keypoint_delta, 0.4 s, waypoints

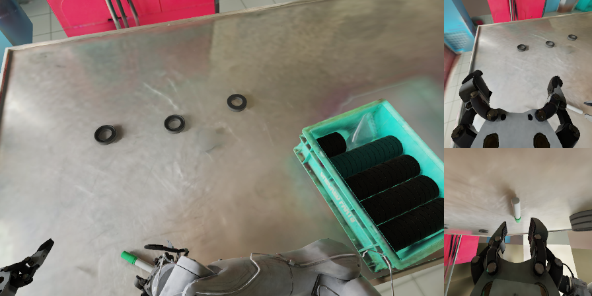R -176 732 66, -45 87 21, -43 -1 -90, 46. L -421 578 114, -2 24 97, 100 1 2, 120. Camera 791, 0 87 50, 100 0 0

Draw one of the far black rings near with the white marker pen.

R500535505501500503498500495
